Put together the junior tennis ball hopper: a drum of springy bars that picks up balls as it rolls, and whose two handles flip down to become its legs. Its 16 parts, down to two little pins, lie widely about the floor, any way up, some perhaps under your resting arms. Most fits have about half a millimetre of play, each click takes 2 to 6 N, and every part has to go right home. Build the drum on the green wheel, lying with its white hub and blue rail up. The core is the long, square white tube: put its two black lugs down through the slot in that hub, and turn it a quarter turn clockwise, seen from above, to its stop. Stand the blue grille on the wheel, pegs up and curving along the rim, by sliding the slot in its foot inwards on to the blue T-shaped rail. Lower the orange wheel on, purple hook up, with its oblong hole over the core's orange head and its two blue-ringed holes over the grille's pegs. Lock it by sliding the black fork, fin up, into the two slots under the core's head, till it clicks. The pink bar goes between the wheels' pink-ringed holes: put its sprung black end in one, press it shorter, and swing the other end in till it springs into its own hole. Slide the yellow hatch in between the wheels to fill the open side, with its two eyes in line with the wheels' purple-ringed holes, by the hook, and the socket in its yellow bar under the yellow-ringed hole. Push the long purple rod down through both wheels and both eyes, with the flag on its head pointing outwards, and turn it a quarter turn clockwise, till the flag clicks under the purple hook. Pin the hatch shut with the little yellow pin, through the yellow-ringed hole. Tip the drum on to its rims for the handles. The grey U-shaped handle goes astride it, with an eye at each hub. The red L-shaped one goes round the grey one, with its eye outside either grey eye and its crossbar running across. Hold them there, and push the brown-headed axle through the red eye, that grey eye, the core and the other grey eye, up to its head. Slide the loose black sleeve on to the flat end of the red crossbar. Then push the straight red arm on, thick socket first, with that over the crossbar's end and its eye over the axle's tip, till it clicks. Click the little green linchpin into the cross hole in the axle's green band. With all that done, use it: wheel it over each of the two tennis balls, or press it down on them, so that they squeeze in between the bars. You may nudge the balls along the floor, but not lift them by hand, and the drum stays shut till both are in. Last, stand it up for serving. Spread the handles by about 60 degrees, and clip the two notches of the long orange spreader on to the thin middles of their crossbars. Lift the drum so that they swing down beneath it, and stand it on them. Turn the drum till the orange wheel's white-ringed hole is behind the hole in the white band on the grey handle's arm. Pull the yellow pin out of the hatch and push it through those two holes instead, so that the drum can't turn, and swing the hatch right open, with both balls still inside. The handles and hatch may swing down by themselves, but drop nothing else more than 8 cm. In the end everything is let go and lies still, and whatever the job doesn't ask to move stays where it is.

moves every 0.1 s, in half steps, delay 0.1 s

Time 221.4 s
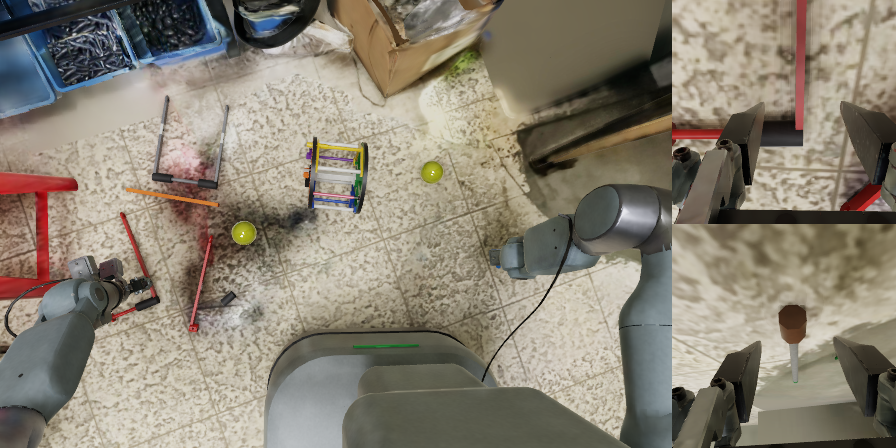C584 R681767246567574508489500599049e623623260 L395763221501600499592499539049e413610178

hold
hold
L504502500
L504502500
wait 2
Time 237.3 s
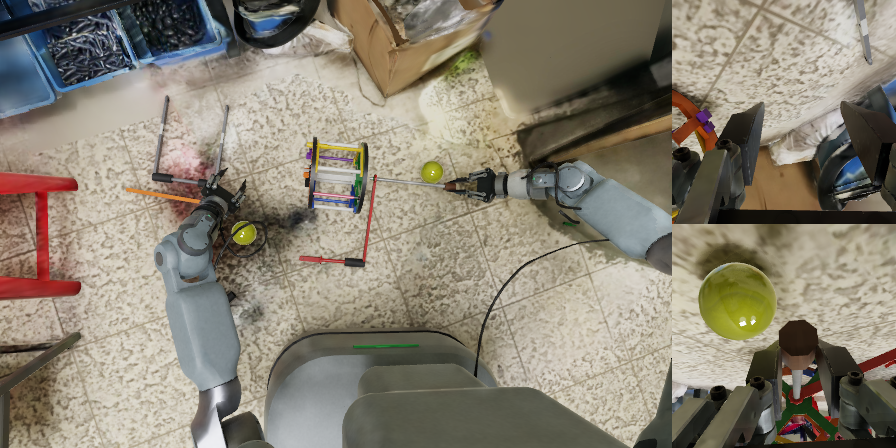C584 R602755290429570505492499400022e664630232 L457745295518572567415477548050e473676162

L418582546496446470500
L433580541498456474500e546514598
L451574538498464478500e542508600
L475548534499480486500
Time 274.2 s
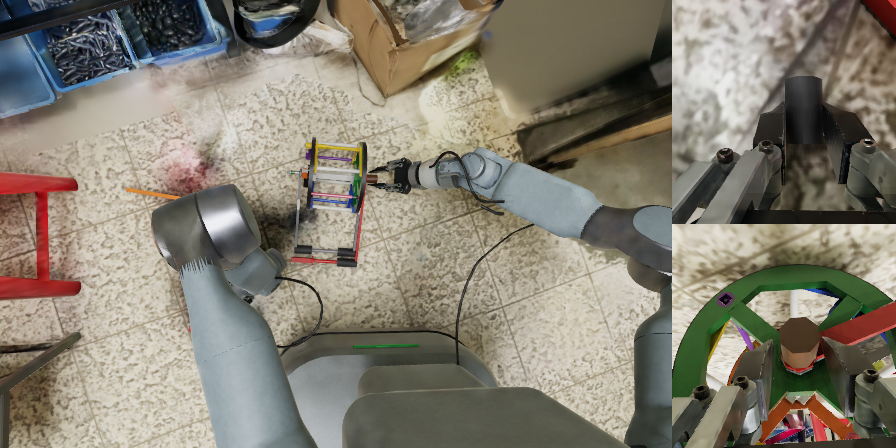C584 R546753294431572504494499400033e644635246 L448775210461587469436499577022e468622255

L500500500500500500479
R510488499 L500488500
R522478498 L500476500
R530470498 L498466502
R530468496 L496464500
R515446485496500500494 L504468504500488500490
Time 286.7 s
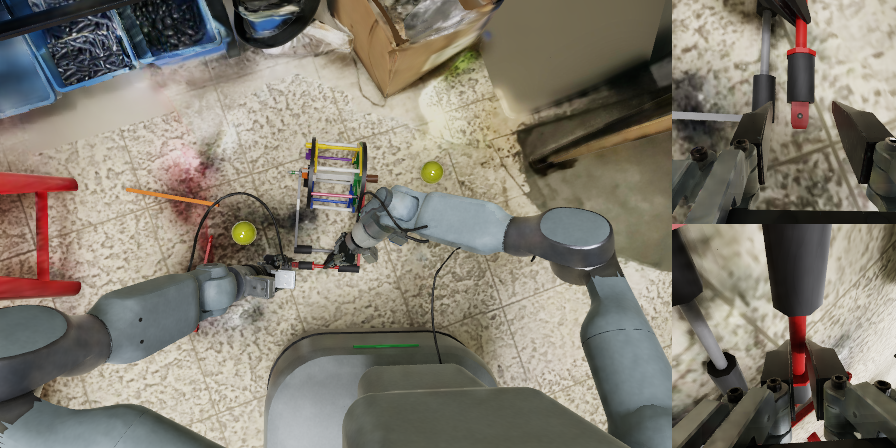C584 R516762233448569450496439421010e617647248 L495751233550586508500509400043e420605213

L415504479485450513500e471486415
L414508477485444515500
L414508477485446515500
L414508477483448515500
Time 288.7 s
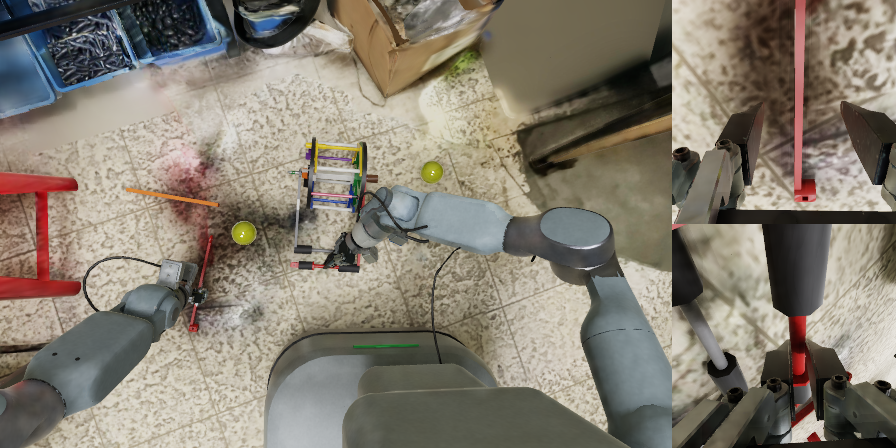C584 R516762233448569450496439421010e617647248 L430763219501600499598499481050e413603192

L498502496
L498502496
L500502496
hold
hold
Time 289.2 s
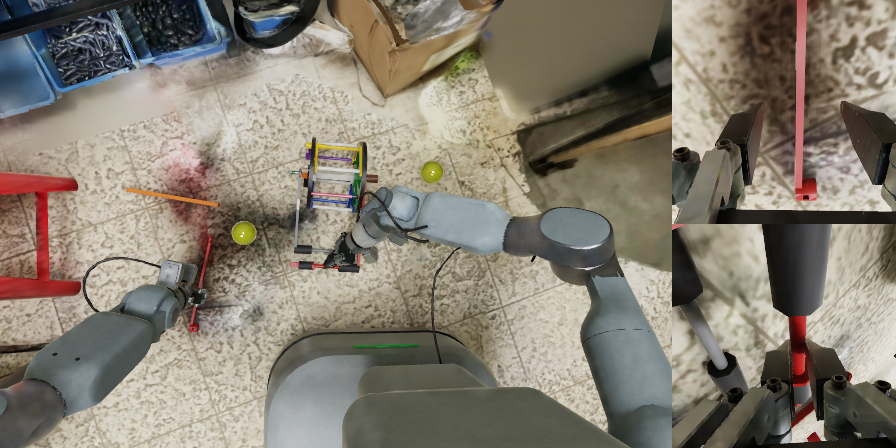C584 R516762233448569450496439421010e617647248 L429763219501600499598499481050e413603192

hold
hold
L494508469490500501477
L489516441478500504477
L487516441478500504484
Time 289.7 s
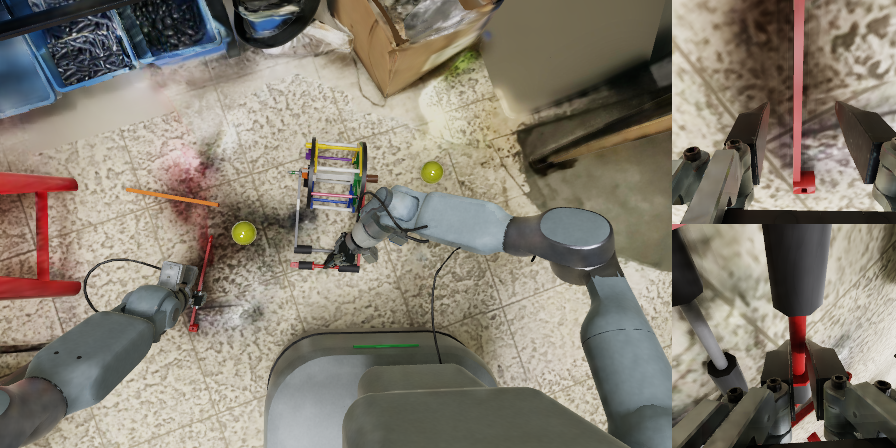C584 R516762233448569450496439421010e617647248 L429765212500600491598498481031e414604193

L484514447480500504500
L483514442477500506500
L486514449482500505500
L491510465488500503500
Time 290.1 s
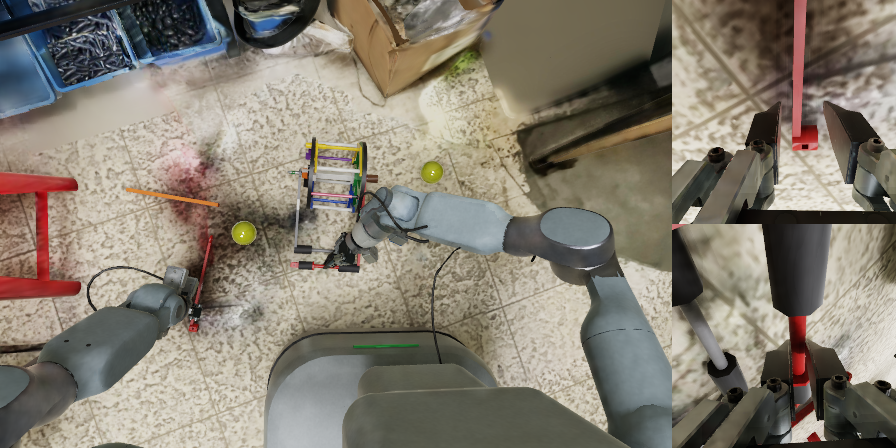C584 R516762233448569450496439421010e617647248 L427768203498598478598498481028e415607197

L492516477494500504491
L497522492498502502492
L496516496498502500494
L494514496
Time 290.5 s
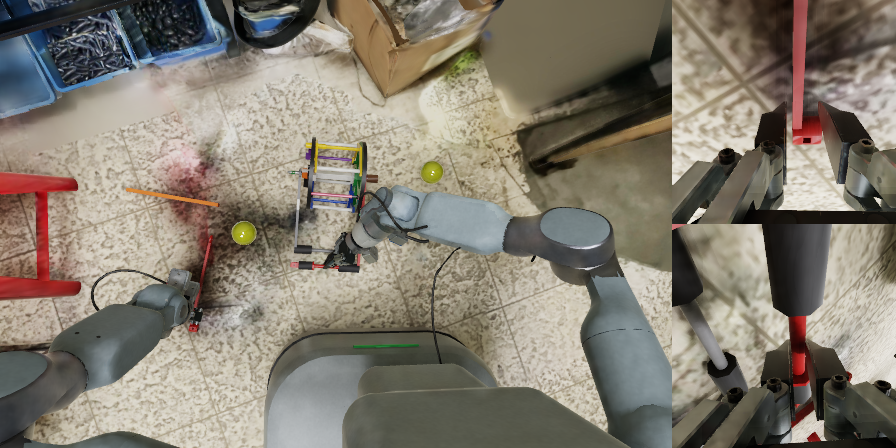C584 R516762233448569450496439421010e617647248 L426771199496596474598498481020e416610201

L494514496
L496514494
L496514496
L498514496
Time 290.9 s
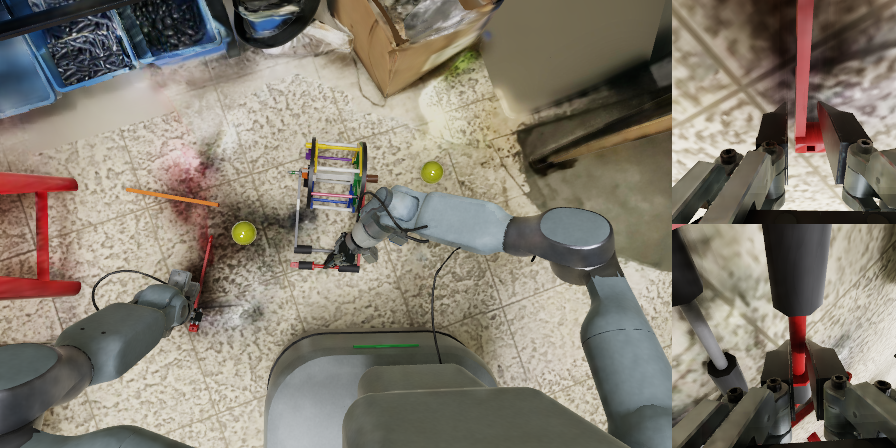C584 R516762233448569450496439421010e617647248 L426774198496596474598498481020e417612202

L498512496
L498508498500500500481
L498504500500500500481
L498502500500500500490
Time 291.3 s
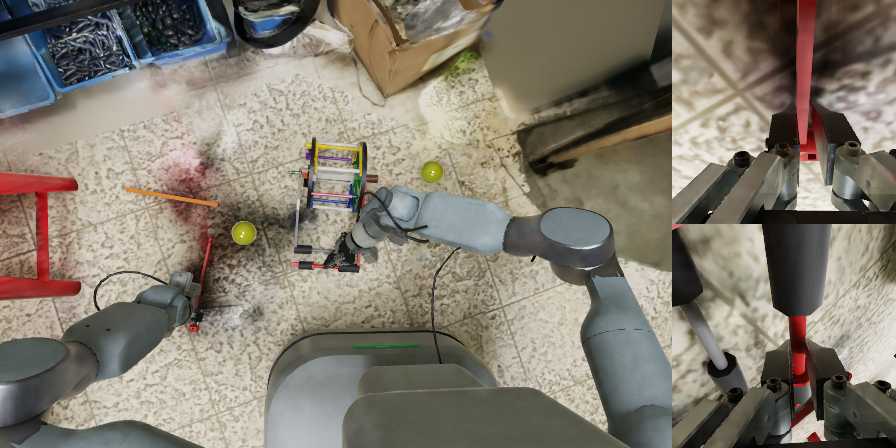C584 R516762233448569450496439421010e617647248 L425776198496596474598498481009e418614203

L498500500500500500495
L498500500500500500495
L500500500500500500495
L500488500
L498476500
L498468502
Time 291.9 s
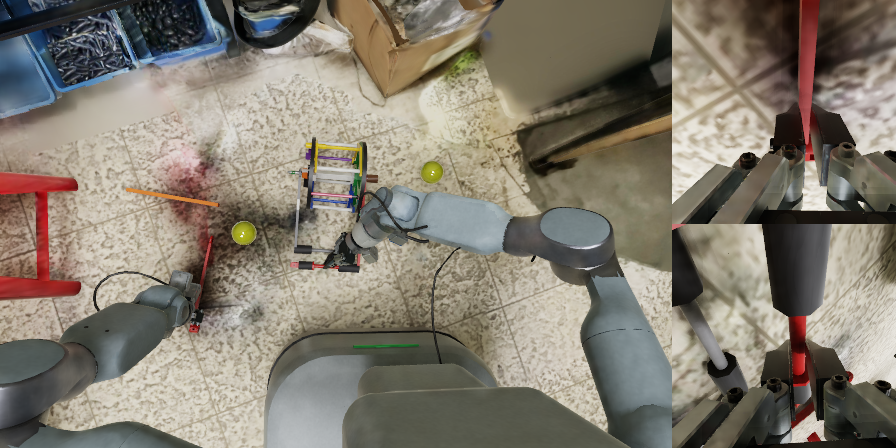C584 R516762233448569450496439421010e617647248 L425774197497596473598498481007e417612202

L500466504
L519464518504498498495
L534462531506496496495
L551470544506496495495
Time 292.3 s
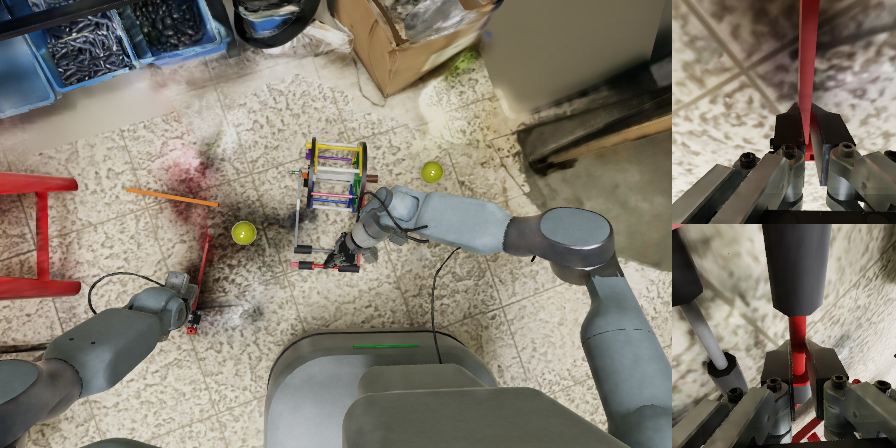C584 R516762233448569450496439421010e617647248 L427768198497597474598498482007e415608198

L556480553506496495495
L556484553506496495495
L556488553506496495495
L558492555506496496495
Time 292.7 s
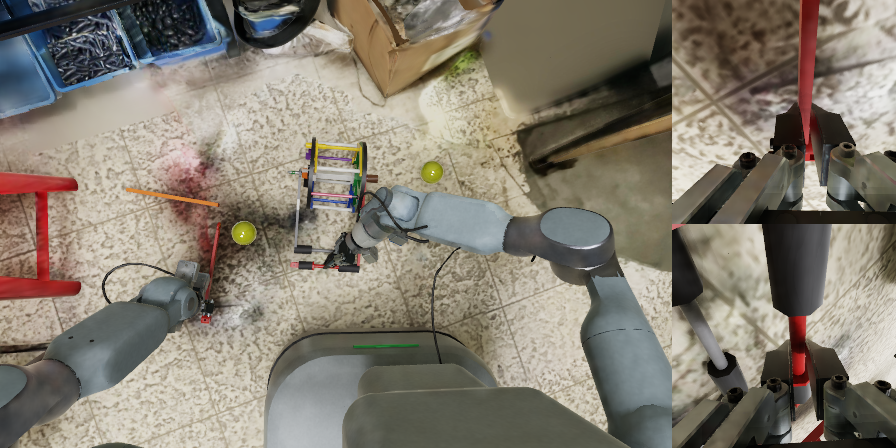C584 R516762233448569450496439421010e617647248 L438764207501598478599495485007e415606198

L560494555506496496495
L537496535
L535498535
L545498544504498498495
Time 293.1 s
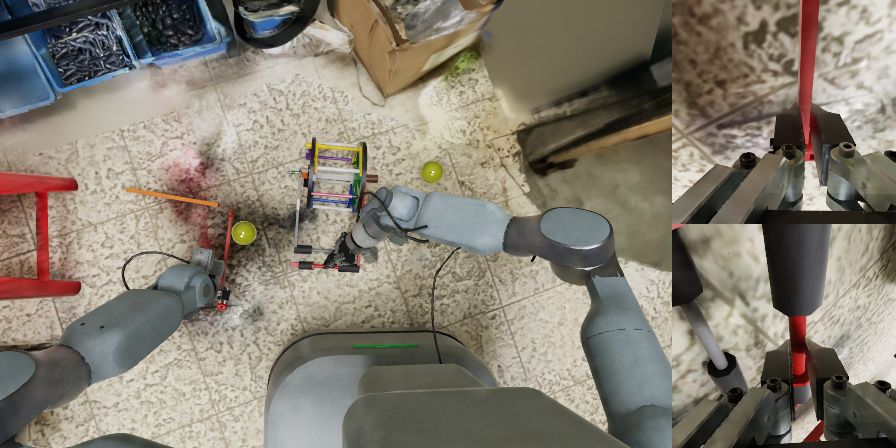C584 R516762233448569450496439421010e617647248 L447763215504598481599494488007e416608202

L562496557506498496495
L535496537e512502531
L537498537502498498495e513504537
L543500542502496500495
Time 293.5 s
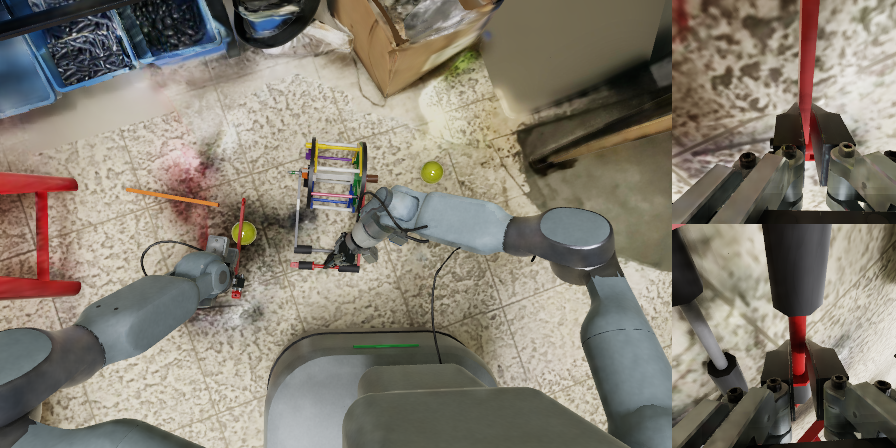C584 R516762233448569450496439421010e617647248 L457763223506598482599493490007e419610208

L554500554
L537498539504498500495
L535498539
L543498544502496504495
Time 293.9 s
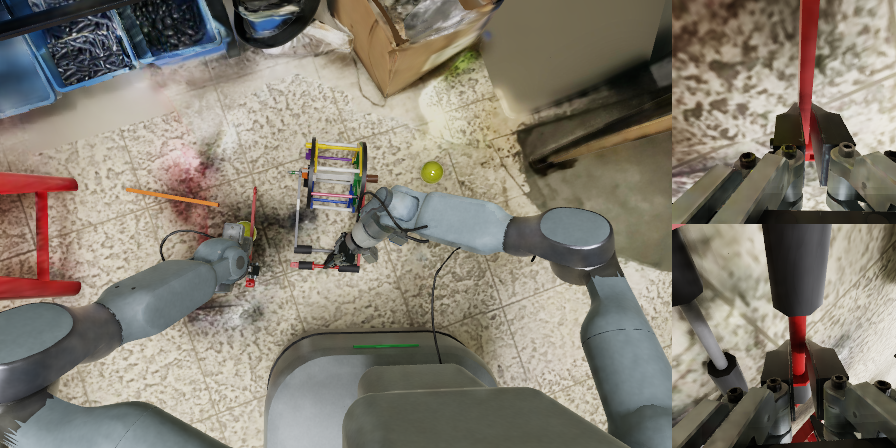C584 R516762233448569450496439421010e617647248 L466763231505599484600494492007e422613215

L556498555
L537500539
L528500530502498502495
L528498528
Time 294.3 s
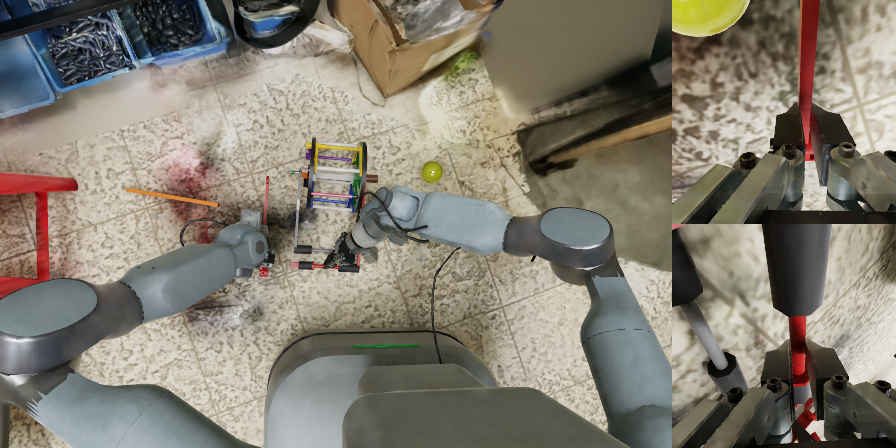C584 R516762233448569450496439421010e617647248 L474763238504599484600495494007e426615221

L534498529502498502495e522502532
L522498522e520500530
L515498519
L507498515
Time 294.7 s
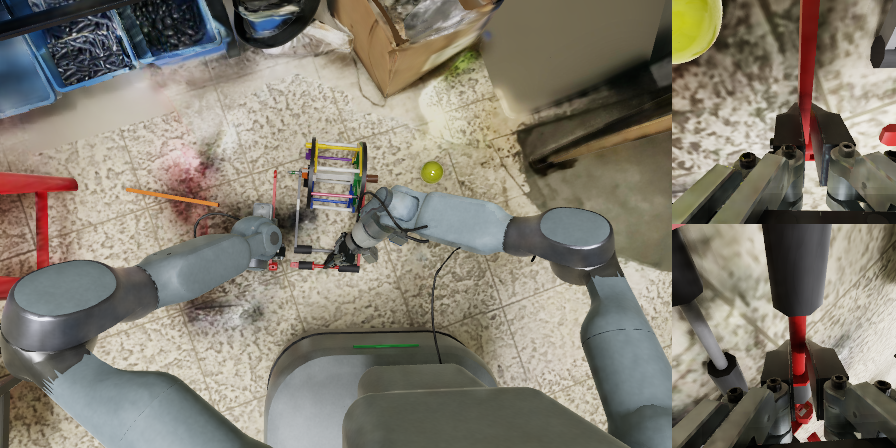C584 R516762233448569450496439421010e617647248 L480763242503599485600496495007e430616226

L509498509
L511498507
L516498505
L512498503
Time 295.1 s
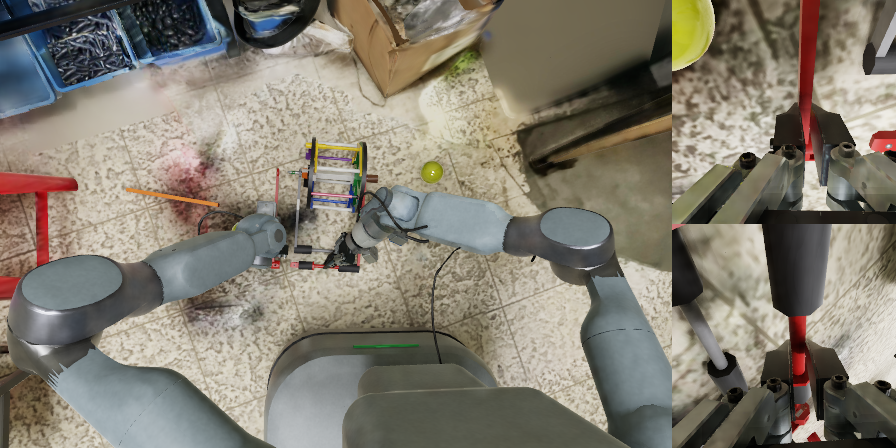C584 R516762233448569450496439421010e617647248 L482763243503599485600496495007e431617228

L512498501
L512498501e509496513
L512498503e509494515
L504498504
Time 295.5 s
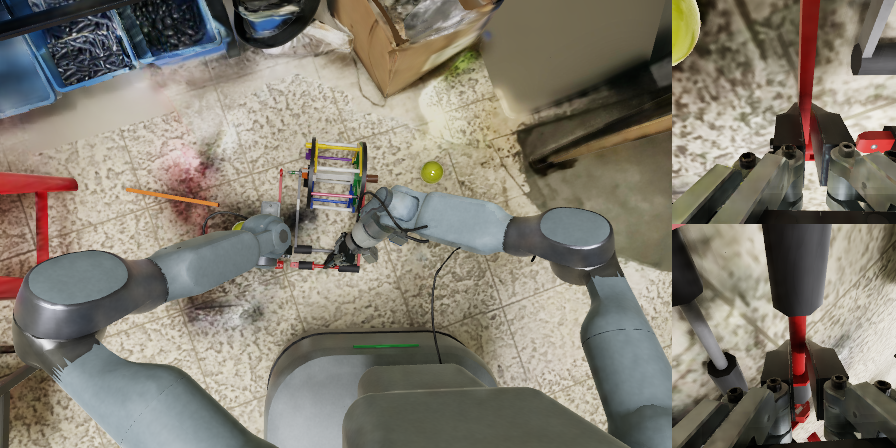C584 R516762233448569450496439421010e617647248 L484763243503599485600496495007e432617230

L500498504
hold
L500498504
hold
